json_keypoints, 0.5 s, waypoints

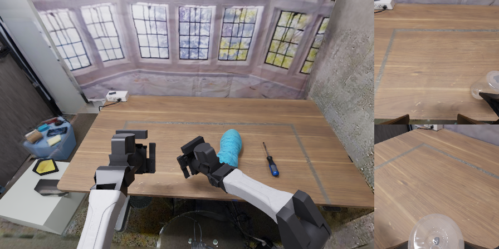R 392 87 125, 65 56 -52, 66 -76 0, 74. L 311 254 248, 76 1 -65, 1 -100 0, 74. Camera -46 61 842, 69 5 -72, 5 -100 -2
{"right": {"points": [314.7, 19.4, 187.3, 361.5, 122.1, 125.1, 423.1, 51.1, 125.1]}, "left": {"points": [220.0, 253.8, 326.0, 311.4, 207.7, 247.8, 310.5, 301.2, 247.6]}}

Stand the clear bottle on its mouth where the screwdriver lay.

{"right": {"points": [246.8, -39.3, 244.9, 294.8, 64.0, 184.6, 356.1, -7.3, 184.4]}, "left": {"points": [219.9, 252.0, 324.6, 312.0, 206.6, 246.7, 310.5, 300.6, 246.8]}}
